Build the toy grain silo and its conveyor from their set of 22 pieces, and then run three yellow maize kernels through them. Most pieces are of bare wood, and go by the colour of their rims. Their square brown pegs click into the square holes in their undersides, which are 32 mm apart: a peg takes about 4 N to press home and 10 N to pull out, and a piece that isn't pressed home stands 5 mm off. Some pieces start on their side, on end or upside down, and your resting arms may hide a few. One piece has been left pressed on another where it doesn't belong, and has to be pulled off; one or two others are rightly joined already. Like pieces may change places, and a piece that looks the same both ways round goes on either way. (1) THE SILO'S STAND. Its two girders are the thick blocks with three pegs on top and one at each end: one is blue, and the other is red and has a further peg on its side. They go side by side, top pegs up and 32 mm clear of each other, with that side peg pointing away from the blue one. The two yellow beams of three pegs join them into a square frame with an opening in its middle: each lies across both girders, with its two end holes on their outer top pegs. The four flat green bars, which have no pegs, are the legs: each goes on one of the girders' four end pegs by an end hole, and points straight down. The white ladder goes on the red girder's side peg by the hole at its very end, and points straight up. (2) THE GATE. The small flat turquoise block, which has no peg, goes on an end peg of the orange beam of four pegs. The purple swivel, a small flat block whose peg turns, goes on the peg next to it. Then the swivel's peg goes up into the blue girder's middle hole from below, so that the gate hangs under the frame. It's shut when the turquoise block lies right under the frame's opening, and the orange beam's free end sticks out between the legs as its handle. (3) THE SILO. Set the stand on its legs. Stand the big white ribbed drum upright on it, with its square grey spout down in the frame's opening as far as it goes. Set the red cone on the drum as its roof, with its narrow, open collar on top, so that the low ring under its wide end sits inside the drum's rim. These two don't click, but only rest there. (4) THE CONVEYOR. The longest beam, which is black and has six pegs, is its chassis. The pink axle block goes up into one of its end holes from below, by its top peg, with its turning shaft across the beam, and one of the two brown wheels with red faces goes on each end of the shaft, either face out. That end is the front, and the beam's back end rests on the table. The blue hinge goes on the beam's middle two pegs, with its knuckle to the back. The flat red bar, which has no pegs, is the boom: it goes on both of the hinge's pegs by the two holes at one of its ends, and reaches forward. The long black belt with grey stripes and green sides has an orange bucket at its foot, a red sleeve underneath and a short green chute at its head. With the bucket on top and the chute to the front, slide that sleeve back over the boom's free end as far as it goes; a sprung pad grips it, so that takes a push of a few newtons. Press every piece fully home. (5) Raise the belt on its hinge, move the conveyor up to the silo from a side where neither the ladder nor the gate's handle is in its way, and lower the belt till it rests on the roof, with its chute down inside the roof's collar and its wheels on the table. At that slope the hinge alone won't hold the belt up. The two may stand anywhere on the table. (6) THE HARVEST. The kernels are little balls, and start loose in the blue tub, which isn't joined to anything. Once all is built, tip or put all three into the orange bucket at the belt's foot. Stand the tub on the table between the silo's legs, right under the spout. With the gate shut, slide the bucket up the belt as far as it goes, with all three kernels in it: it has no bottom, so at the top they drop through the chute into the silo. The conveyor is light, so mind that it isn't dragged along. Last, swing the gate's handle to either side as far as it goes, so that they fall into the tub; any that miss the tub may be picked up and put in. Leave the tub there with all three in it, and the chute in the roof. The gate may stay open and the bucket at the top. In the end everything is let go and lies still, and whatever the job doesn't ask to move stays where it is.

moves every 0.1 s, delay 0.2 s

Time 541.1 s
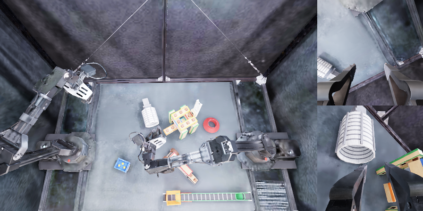C566 R494744327508534594568430520028 L409703347501600502415500552055

L494508496496492501500
L493508495496492501500
L493508496497491501500
L493508495497491501500
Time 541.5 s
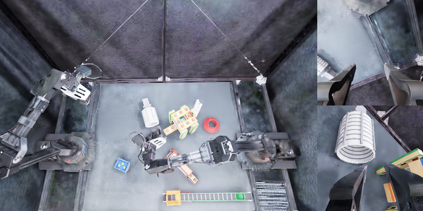C566 R494744327508534594568430520028 L407704346501600501410501544055

L494508496497493501500
L496507498497496501500
L499506500497498501500
L500506500497499501500
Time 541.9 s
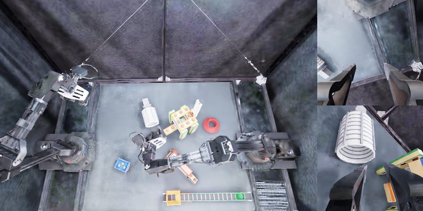C566 R494744327508534594568430520028 L404704344501600501406501535055

L500506501
L499505501
L500503501
L500502500
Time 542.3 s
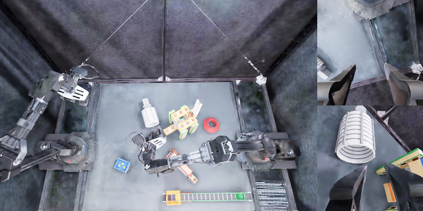C566 R494744327508534594568430520028 L404705344501600499406501534055

hold
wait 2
R502505511500500499500
R504509520
R504507520
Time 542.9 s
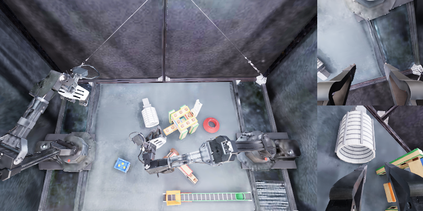C566 R494744327508534594568430520028 L404706344501600498406501534055

R504505520
R502504517
R502504515
R501502512
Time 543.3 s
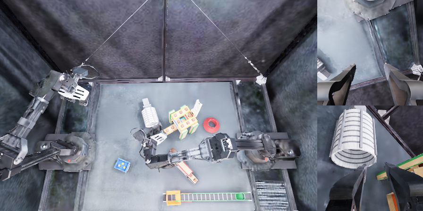C566 R495747333509534593567429520028 L404706344501600498406501534055

R501501510
R501501509
R501501509
R501502510
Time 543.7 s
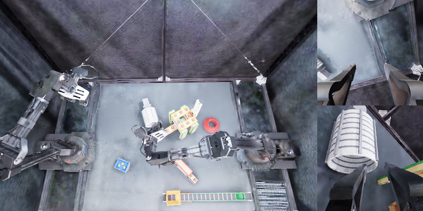C566 R496749336508534593567429520028 L404706344501600498406501534055

R501501509
R500499507
R498497503500499501500
R498497502
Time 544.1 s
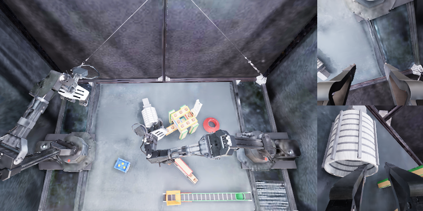C566 R496749339508534593568429520028 L404706344501600498406501534055

R498497502
R500498502
R500498502
R500498502
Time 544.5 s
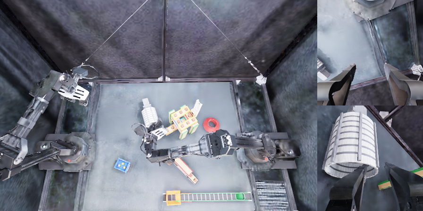C566 R495749339507535593568430521028 L404706344501600498406501534055

R500498502
R500498501
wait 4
R500500500500500500472
R500500500500500500472
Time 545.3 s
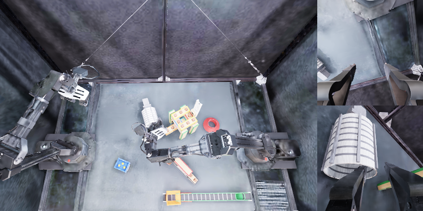C566 R495749340507535594568430521028 L404706344501600498406501534055

R500500500500500500485
R500500500500500500495
hold
hold
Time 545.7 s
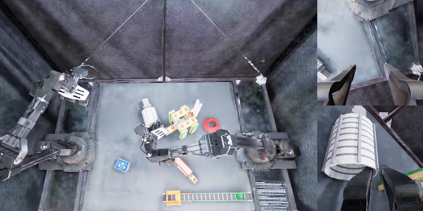C566 R495749340507535594568430521005 L404706344501600498406501534055

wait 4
R500480500499501501496
R501460501498502502496
R504443505494504507495
R504436508490506513495
R506434509487507515496
R506434509486508515496
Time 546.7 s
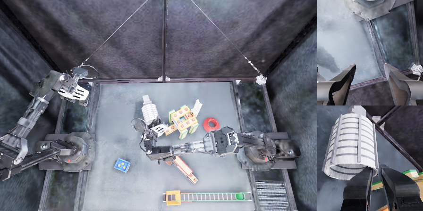C566 R496736340508539592571434522005 L404706344500600498406501534055

R510438505485508515496
R512442499485508515496
R518449491484509514496
R523456485483510512496
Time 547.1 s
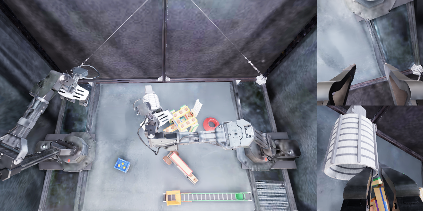C566 R499714343509556583584451524005 L404706344500600498406501534055

R526466479483509509496
R526473476484508508496
R521483479487506506496
R521487477487506506496
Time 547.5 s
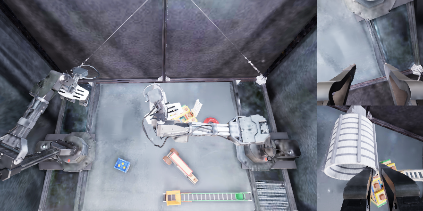C566 R507701339510570571591465521005 L404706344500600498406501534055

R525490476487507504496
R524493476488507503496
R525493476487507503496
R525493473486507504496
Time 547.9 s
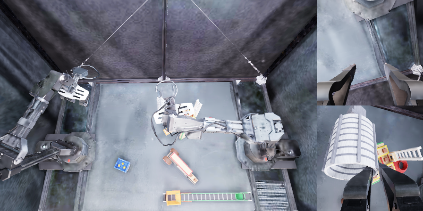C566 R517693330510582556596477517005 L404706344500600498406501534055

R523493475487506504496
R524493476487506503496
R525493474486506503496
R524494476487506502496
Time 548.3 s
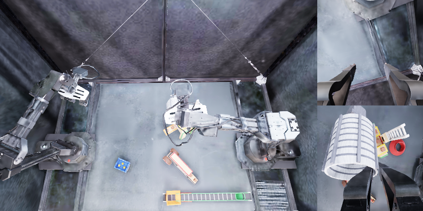C566 R526688322509590542598485510005 L404706344500600498406501534055

R524495475487506502496
R524494473486506503496
R522496474487506503496
R522495475486506503496
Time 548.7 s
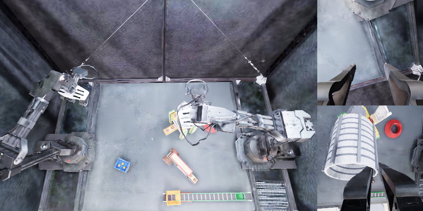C566 R536683314507596527600492503005 L404706344500600498406501534055

R523495474485506502496
R519496478487505501496
R515497482485506502496
R513499485482507503496
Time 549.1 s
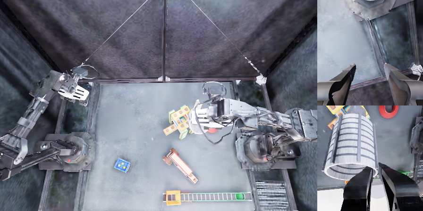C566 R545679307503599513600498496005 L404706344500600498406501534055

R505502498480508503496
R497505508479507503496
R485511521479505502496
R478514529481503502496
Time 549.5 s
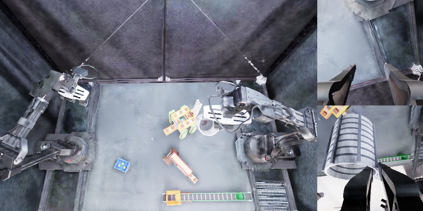C566 R552675303497600492599502484005 L404706344500600498406501534055

R475516530483502501496
R472515530484502502496
R470514531485501503496
R471514532485501503496
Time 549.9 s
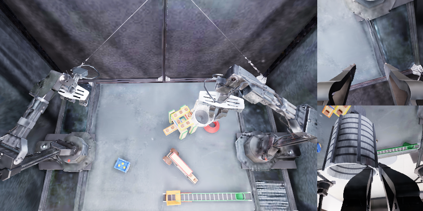C566 R549676312493597475597501478005 L404706344500600498406501534055

R478512523489500502496
R481514518491500501496
R482516515492499501496
R483518514492499501496
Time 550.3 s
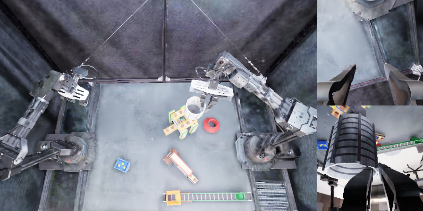C566 R542679322488592462596501473005 L404706344501600498406501534055

R485517514493499502496
R487513509494499502496
R489513505496498501496
R491514502497498500496
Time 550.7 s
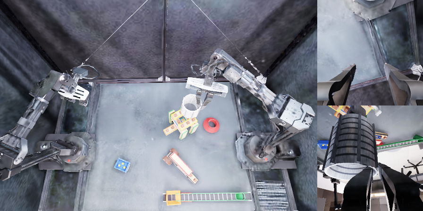C566 R539682326487589457596500472005 L404706344501600498406501534055

R492516501497498500496
R493518500496498500496
R494517500497498500496
R494517500497498500496
